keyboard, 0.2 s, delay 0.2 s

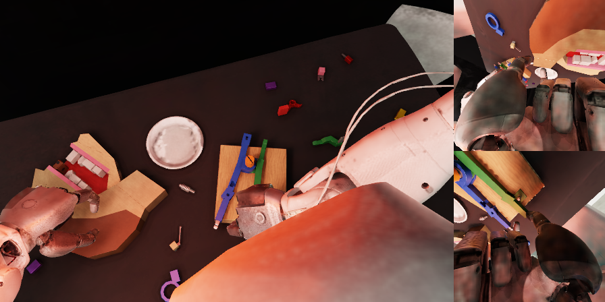R 52 720 133, -4 97 25, 99 7 -14, 25, tips -52 -76 196, -49 -108 197, -28 -77 96, -8 -81 89, 9 -88 81. L -249 666 124, 25 97 4, -14 0 99, 30, tips -53 73 195, -51 112 195, -29 79 95, -10 81 92, 9 87 82. Camera 801, 0 93 37, 100 0 0

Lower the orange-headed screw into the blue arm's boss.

R> a1 f12 w1 x1 L> z2
